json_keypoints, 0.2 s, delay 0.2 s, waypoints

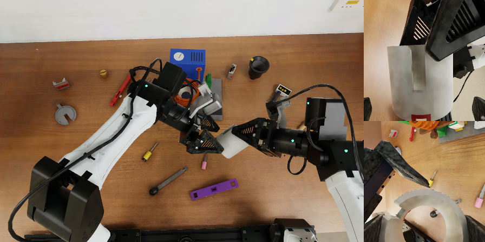R 252 -130 232, 36 74 -56, -3 -59 -80, 65. L 248 -67 222, -37 -85 -39, -79 6 61, 94. Camera 70 30 787, 37 -2 -93, -3 -100 1
{"right": {"points": [208.3, -219.5, 299.6, 253.2, -105.3, 266.1, 250.6, -155.6, 198.0]}, "left": {"points": [291.8, 34.5, 268.3, 202.8, -63.4, 256.8, 292.7, -70.6, 187.1]}}

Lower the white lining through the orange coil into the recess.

{"right": {"points": [208.7, -219.5, 300.1, 253.0, -117.4, 250.2, 251.5, -143.2, 215.2]}, "left": {"points": [285.6, 22.3, 262.8, 197.0, -76.3, 251.4, 285.4, -80.2, 177.9]}}
